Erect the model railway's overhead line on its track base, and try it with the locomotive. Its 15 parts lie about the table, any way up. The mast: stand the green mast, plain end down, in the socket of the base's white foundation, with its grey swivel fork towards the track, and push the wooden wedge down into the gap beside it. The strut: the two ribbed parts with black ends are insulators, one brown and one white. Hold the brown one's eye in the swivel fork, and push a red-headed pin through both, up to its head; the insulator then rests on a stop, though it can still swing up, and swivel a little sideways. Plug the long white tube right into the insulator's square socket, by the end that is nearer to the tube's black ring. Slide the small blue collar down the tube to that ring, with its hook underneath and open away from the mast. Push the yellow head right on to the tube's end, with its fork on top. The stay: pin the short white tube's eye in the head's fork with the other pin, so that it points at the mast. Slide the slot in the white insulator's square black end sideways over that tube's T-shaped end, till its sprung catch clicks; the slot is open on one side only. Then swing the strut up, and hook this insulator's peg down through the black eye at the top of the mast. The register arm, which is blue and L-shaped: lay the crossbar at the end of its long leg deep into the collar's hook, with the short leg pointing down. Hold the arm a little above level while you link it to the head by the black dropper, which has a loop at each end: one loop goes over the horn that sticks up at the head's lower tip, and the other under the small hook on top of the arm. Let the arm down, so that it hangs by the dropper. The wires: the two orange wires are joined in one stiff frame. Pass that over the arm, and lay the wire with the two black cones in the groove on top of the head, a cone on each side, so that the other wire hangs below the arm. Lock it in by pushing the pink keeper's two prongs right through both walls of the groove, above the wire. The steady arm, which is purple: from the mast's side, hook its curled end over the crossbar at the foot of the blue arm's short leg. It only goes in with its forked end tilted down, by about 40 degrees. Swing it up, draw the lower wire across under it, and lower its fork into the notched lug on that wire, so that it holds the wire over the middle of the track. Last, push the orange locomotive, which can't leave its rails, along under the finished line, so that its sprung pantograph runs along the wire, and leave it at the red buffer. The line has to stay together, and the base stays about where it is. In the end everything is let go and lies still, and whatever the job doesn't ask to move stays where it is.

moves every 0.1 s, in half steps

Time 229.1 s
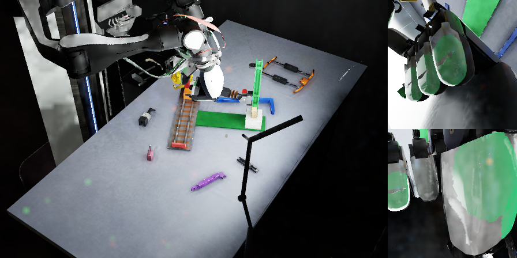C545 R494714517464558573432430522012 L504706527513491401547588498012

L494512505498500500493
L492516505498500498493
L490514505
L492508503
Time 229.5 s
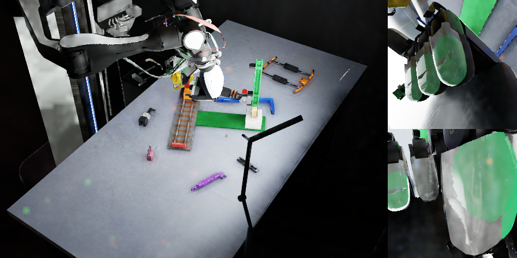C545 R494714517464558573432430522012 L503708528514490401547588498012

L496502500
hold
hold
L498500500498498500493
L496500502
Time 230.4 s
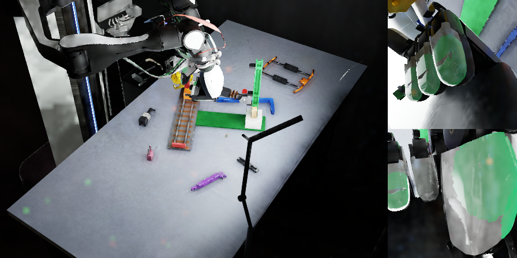C545 R494714517464558573432430522012 L502708528514489402547588497012

L496508500
L492510499
L492510499
L492510499
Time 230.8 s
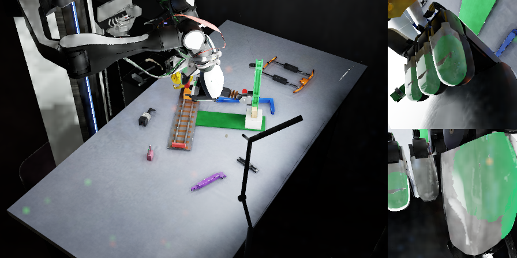C545 R494714517464558573432430522012 L501710528514489402547588497012

L494504499
hold
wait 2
L498506500498502502493
L494512501
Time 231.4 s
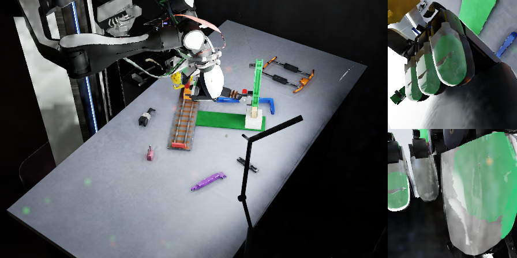C545 R495714517464558573432430522012 L500711528513489401547588496012

L496512500
L500508500
hold
hold
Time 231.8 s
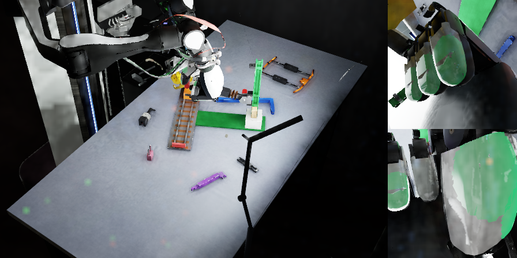C545 R495714517464558573432430522012 L500712528513489401546588496012

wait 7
L502498502
R500502498502500500500 L500496500
R500502498504500500500 L500492500498500498493
R500500500502504500500 L502496500
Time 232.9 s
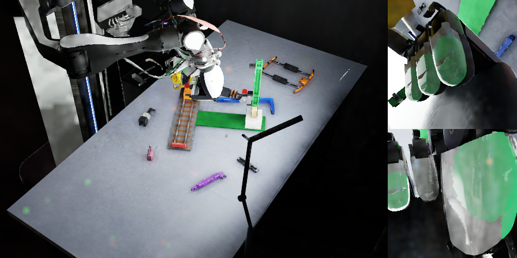C545 R495714517464557574432430521012 L500712528513489401547588496012

R500498500 L504500500
R500496502496502500500 L500504500
R500496504494500499500 L498504498
R500500504496496500500 L494502499
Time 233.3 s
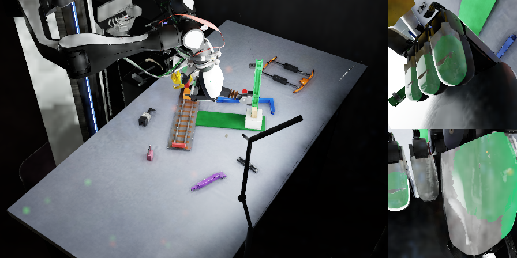C545 R494714517466558574433430524012 L500713528513488402547588495012

R500502504498492500500 L492500501
R500504502502494502500 L494496501
R500504502506498501500 L496492500
R500502500506502499500 L500492500
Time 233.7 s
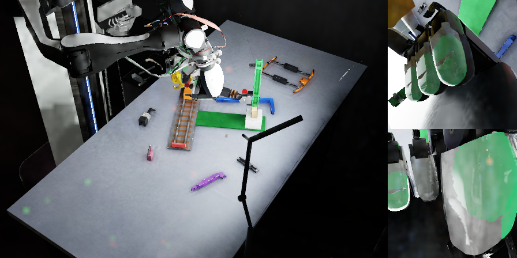C545 R495714518463557573432430521012 L500713528513488401547588496012

R500502500504504500500 L504494500
R500500500500506498500 L504498500
R500496500498506498500 L502502498
R500496502496500498500 L496504498
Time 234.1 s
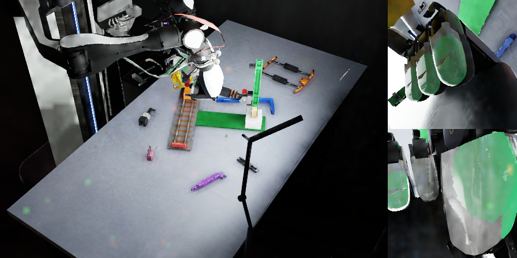C545 R495714519466557575433430523012 L500712528513488402547588496012

R500498502494496501500 L494504499
R500500504496494500500 L494500499
R501502508500494502500 L496496498
R501504506 L500494500
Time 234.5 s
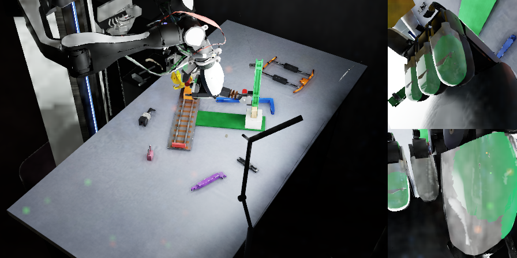C545 R495714519464559572432430523012 L500713528513488402547588495012

R500502502504502500500 L502496502
L502496502
hold
hold
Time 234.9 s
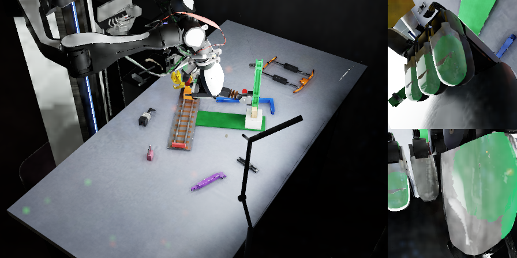C545 R495714520465558574432430522012 L500712528513488401547588496012

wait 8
R500502502
R500504504504500500500 L498498498
R501500506502502500500 L498500498
R501498506498504500500 L498502498
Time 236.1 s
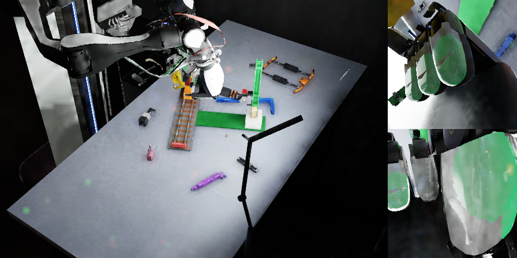C545 R495714520466557575432430522012 L500712528513489401547588496012

R499496508 L498504498
R499496510494498501500 L498504500
R501500510496494500500 L498504500
R503502510498492502500 L498502500
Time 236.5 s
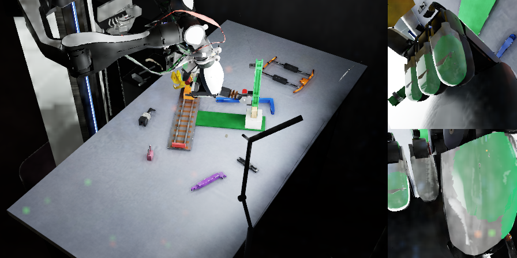C545 R495714521465559573432430523012 L500712528513488402547588496012

R501502508502496502500 L500500500
R499502506504502502500 L502498500
R498502504
hold
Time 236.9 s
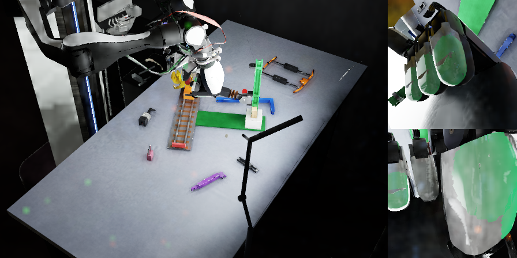C545 R495714521464558573432430522012 L500712528513489401547588496012

hold
hold
hold
hold
